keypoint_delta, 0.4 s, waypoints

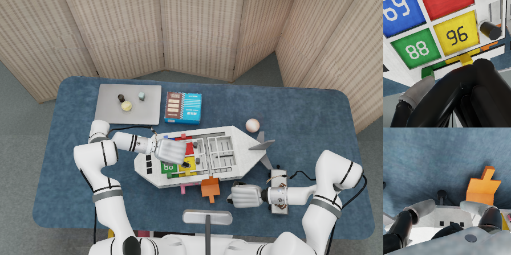R 194 1200 243, -7 94 32, -98 0 -22, 36, tips 2 96 125, -7 128 147, -14 80 85, -30 80 74, -46 82 67. L -45 1131 339, 13 95 -28, 97 -18 -18, 34, tips 9 94 125, 27 125 145, 22 86 74, 40 82 70, 57 84 61. Camera 1337, 1 92 40, 100 -1 0

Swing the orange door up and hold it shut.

R435607427496447584489456579t500501499i500500500 L431506475506499497494501498t500500499i500500500r500500500l500500500
